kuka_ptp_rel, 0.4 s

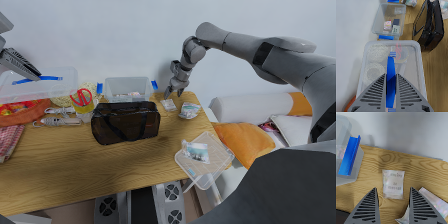R joints 9 -42 -87 -69 117 -65 -34, 481 -224 93, 24 6 -97, 24 -97 0, 84. L joints -54 50 153 -59 -60 -5 -71, 446 374 268, 12 -38 -92, -98 -19 -5, 23. Base. Head -15 49. Camera -115 9 633, 64 -24 -73, -21 -97 14

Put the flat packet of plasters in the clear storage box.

R: PTP_REL {A1 -1.19, A2 0.80, A3 -3.45, A4 1.14, A5 -2.76, A6 2.97, A7 3.81}
R: GRIP(85.7)
L: GRIP(19.2)
